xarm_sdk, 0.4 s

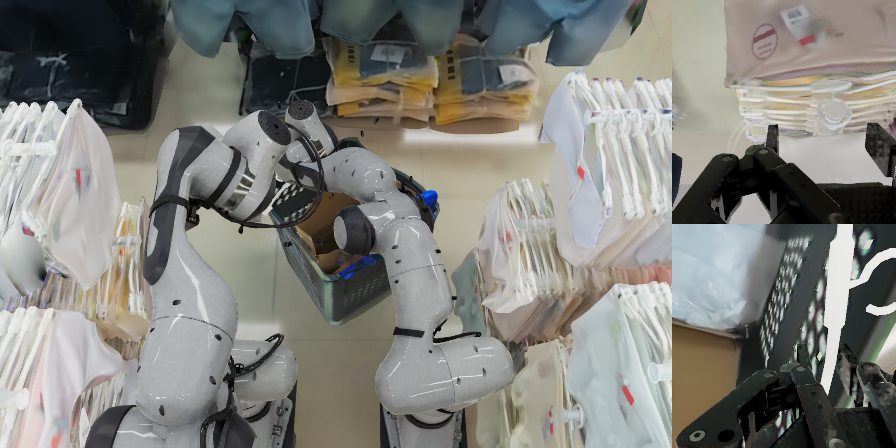R 730 131 526, 12 6 -99, 58 81 11, 25. L 291 333 1035, -4 68 -74, -100 -5 0, 66. Camera -256 -22 1996, 48 3 -88, 3 -100 -1
right.set_servo_cartesian([729.9, 130.6, 526.4, 173.4, 3.6, 144.0])
right.set_gripper_position(246)
left.set_servo_cartesian([290.6, 332.9, 1035.1, 179.9, 42.6, -87.2])
left.set_gripper_position(642)

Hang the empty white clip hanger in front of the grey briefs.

right.set_servo_cartesian([725.7, 126.9, 584.3, 174.3, 3.5, 144.8])
right.set_gripper_position(0)
left.set_servo_cartesian([290.6, 332.9, 1035.1, 179.9, 42.5, -87.2])
left.set_gripper_position(638)
